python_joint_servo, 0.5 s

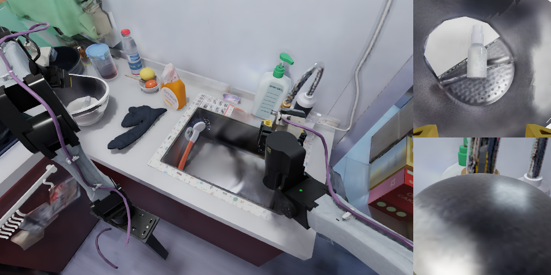R joints 54 84 52 17 46 10, 339 -41 253, 98 13 -18, 13 -99 1, 55. L joints 64 102 100 -60 18 28, 235 676 221, 48 27 -84, 52 -86 2, 45. Camera -82 -16 717, 53 25 -81, 42 -91 0
right.servo_j([0.947, 1.469, 0.916, 0.293, 0.795, 0.180])
right.gripper.move(0.055)
left.servo_j([1.115, 1.784, 1.754, -1.046, 0.316, 0.490])
left.gripper.move(0.045)

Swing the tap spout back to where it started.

right.servo_j([0.950, 1.470, 0.918, 0.277, 0.798, 0.182])
left.servo_j([1.116, 1.760, 1.762, -1.058, 0.328, 0.496])
left.gripper.move(0.046)
